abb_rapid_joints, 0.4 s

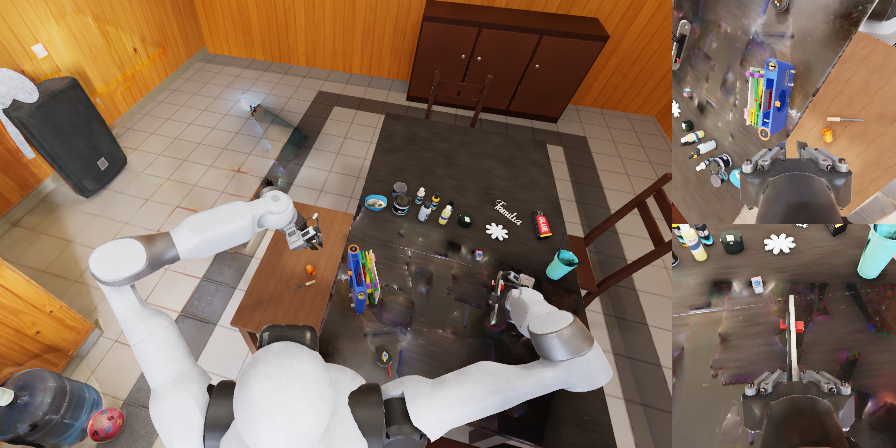R joints -82 -35 -3 89 139 -15 -7, 428 -668 62, 46 -20 -87, -42 -91 -1, 14. L joints -66 -60 85 -94 -22 -13 56, 515 -23 262, 23 -36 -91, -27 87 -41, 17. Camera -119 -62 1162, 63 -1 -77, 1 -100 2
T_ROB_R: MoveAbsJ [-82.3,-35.3,-2.8,89.0,138.8,-15.2,-6.6], vmax, fine, tool0;
T_ROB_R: g_MoveTo 14.0;
T_ROB_L: MoveAbsJ [-66.2,-59.8,85.2,-94.3,-21.9,-13.1,56.0], vmax, fine, tool0;
T_ROB_L: g_MoveTo 16.8;

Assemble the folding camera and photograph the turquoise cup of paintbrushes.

T_ROB_R: g_MoveTo 0.0;
T_ROB_L: MoveAbsJ [-70.6,-54.1,82.1,-103.2,-14.8,-21.3,50.7], vmax, fine, tool0;
T_ROB_L: g_MoveTo 17.6;
